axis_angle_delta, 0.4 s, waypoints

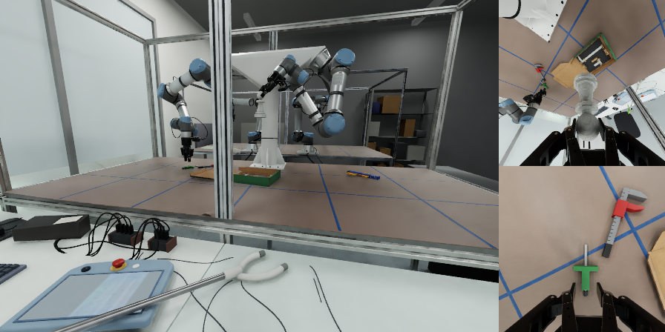R 255 -579 66, 0 0 -100, 46 89 0, 45. L 332 -6 509, 42 -53 -74, 78 63 0, 49. Camera 1688 256 341, -95 -23 -20, -24 97 0

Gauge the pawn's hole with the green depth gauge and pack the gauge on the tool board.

right position: 0.3 -0.2 -5.1; rotation: 0.78 -0.46 -0.43 0.7; gripper: 4.5
left position: 0.0 0.0 0.0; rotation: 0.60 0.50 0.63 0.1; gripper: 0.9
